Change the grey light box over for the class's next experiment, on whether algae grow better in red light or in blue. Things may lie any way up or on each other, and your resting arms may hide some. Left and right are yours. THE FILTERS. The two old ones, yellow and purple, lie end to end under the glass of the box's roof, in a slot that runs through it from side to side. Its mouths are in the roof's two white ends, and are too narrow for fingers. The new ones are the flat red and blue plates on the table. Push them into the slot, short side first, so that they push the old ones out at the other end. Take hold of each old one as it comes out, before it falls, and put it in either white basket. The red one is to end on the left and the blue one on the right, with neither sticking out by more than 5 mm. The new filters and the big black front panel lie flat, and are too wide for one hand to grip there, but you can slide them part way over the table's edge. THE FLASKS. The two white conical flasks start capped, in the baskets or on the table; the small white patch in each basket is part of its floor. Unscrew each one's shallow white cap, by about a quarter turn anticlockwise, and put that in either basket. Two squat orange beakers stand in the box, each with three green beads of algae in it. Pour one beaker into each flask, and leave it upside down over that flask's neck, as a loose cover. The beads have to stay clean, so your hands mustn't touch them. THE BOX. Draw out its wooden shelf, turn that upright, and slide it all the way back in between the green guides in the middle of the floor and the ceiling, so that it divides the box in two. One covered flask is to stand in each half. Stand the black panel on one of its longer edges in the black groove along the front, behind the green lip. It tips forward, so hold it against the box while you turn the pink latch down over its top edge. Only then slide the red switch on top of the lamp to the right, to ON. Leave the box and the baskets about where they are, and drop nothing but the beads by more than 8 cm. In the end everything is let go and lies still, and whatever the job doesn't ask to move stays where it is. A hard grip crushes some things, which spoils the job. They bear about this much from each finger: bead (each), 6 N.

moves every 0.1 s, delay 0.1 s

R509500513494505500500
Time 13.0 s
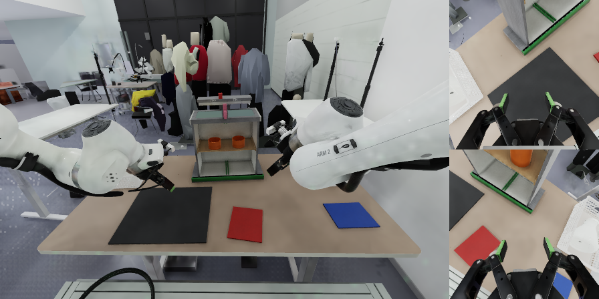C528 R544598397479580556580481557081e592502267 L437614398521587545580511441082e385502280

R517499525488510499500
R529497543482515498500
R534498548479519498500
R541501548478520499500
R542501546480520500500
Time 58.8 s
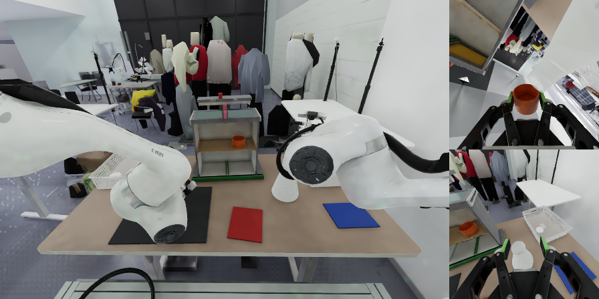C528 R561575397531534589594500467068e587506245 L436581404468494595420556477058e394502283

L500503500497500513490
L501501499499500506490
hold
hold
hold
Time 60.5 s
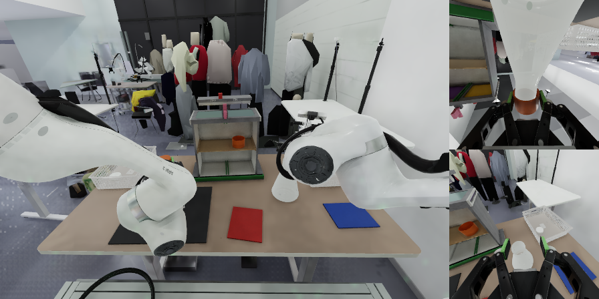C528 R561575397531534589594500467067e587506245 L438591404471492595404507472058e399503291

L501509501498501507490
L502508501499501504490
L500506501
L500502500
hold
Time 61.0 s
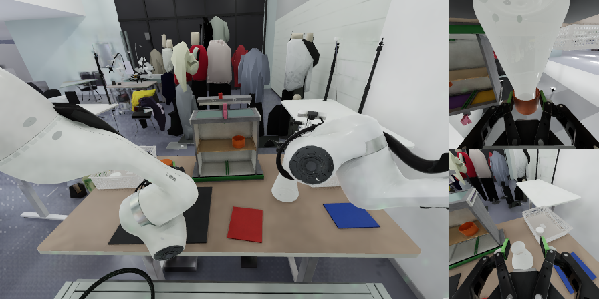C528 R561575397531534589594500467067e587506245 L438594404472493596404501472058e401504293

hold
hold
R487503508501497500500 L501499500500500500521
R475507515502495499500 L501500500500500500521
R461512525504492499500 L501500500500500500521
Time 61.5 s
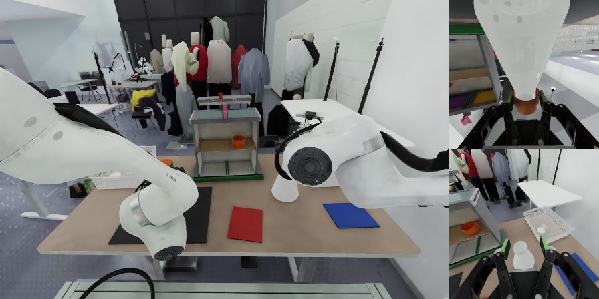C528 R556577400528533590596500471067e586505251 L438594404473492596404501472064e401504293

R456513530505491499500 L500500500500500500514
R452513531505490500500 L502501493500500500505
R454513531505491500500 L504501486
R453512530505491500500 L507502472
R453513529505491499500 L509501464
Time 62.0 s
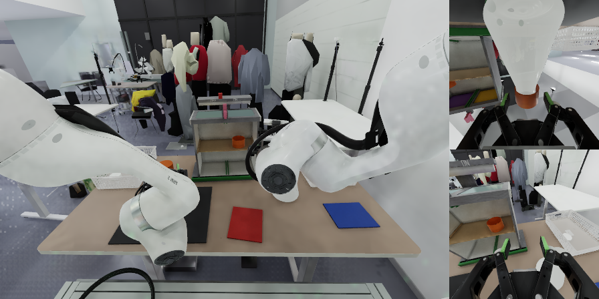C528 R532584415512525596599501488067e581502276 L440595399473492596404500473078e402504292

R454512529505491499500 L507497465503498492500
R455512529505491500500 L503492471506496485500
R468509521503493500500 L497489487508495478500
R480506514502496500500 L494487496509494472500
R493500504 L493487502509494471500
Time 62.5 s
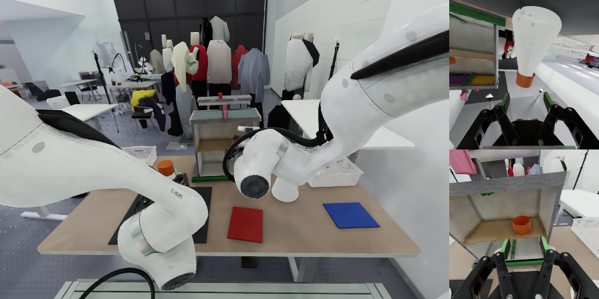C528 R513590427499518598600500501067e578506296 L441590387464491593411534469078e401503287

R497499501 L496489500509495471500
L497492499510495471500
L497493498510495470500
L498493499510495470500
L498494499510495470500
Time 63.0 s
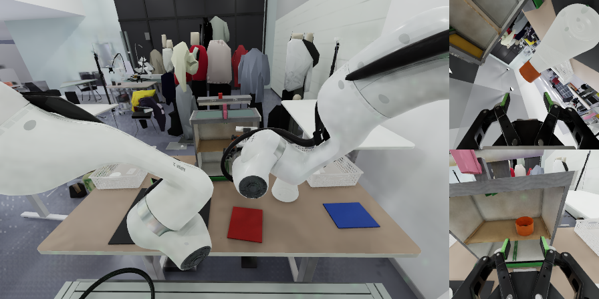C528 R512589427499518598600500501067e578506298 L440585387452498588448581474078e400503285

L499496500510495470500
L499497501509495470500
L499498500509495470500
L498497500510495470500
L499497500511495470500
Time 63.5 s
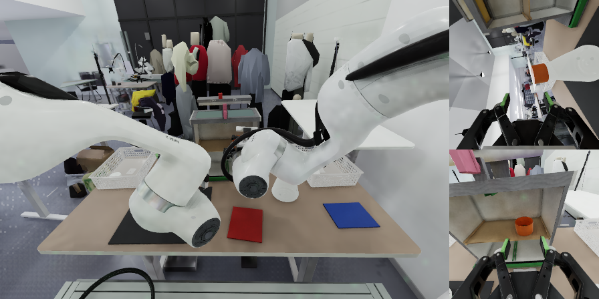C528 R512589428499518598600500501067e578506298 L439583387446510584503599490078e396502281

L498498501510496470500
L498496501510496470500
L496495500511496470500
L496494500511496471500
L495492501511497470500
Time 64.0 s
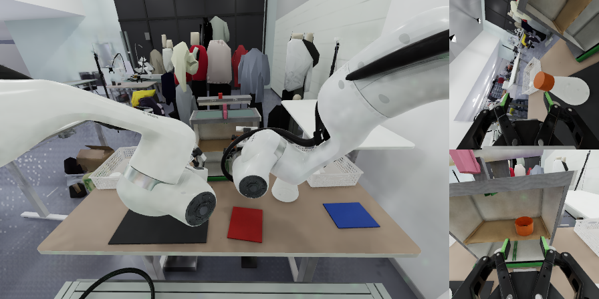C528 R512589428499518598600500501067e578506298 L438581388449522583556582512078e389502274

L495487503511498470500
L494486505510498470500
L495484508510498470500
L496482511510497470500
L496480513510497471500
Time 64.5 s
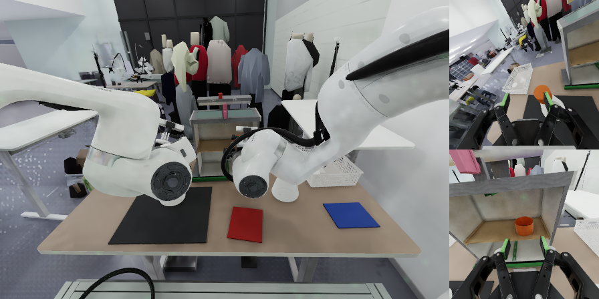C528 R512589428499518598600500501067e578506298 L436572391460532586589534530078e380504264

L497481514510496472500
L498486511507497480500
L500491507504498487500
L500496503502500494500
L499498501
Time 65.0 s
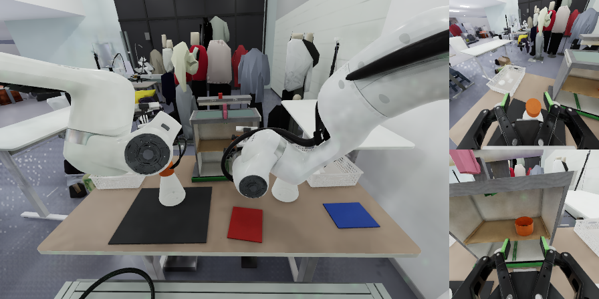C528 R512589428499518598600500501067e578506298 L435566396466534587593501536078e377505260

hold
hold
hold
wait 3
R500501509
R499503519
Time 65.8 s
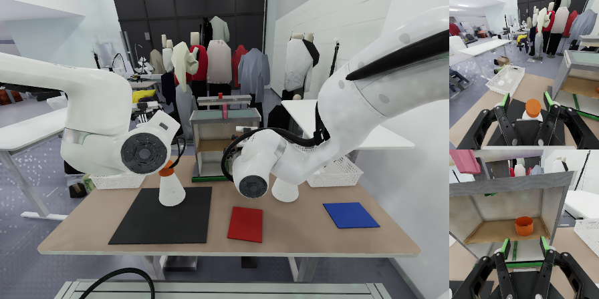C528 R512589428499518598600500501067e578507300 L435566396466534588593501536078e376505259

R497505533
R496507540
R497506535
R498505527
R498503516
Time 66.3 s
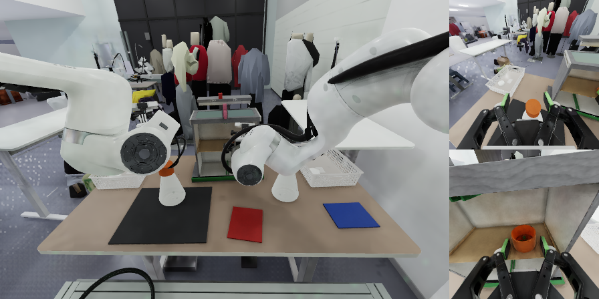C528 R512592444499518598600500501067e578511310 L435566396466534588593501536078e376505259

R498502511
R498502505
R499501502
hold
hold
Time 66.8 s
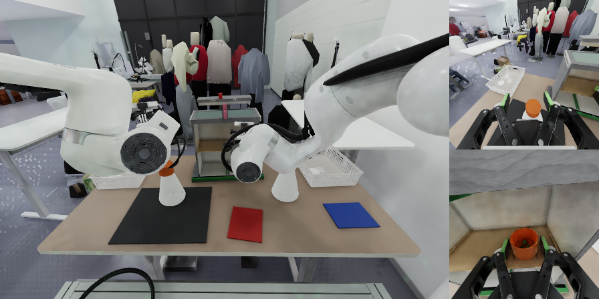C528 R512592446499518598600500501067e577513313 L435566396466534588593501536078e376505259

R499500501500500499460
R499500501500500499460
R499501501500500500460
R500502501500500500460
R500501501500500500460
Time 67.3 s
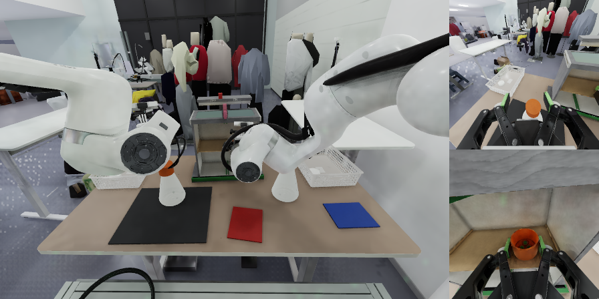C528 R511592447499518598600500501057e577513313 L435566396466534588593501536078e376505259

R500501500500500500460
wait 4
R500498492
R500495484
R501496464
R502496451
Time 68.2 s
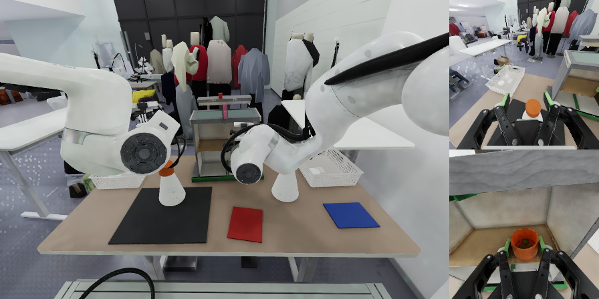C528 R511592441498519598600500502057e577510307 L435566396466534588593501536078e376505259

R510493446500502498490
R517490448499504496490
R536480461497508491490
R549475470494511486490
R557473477495512484490
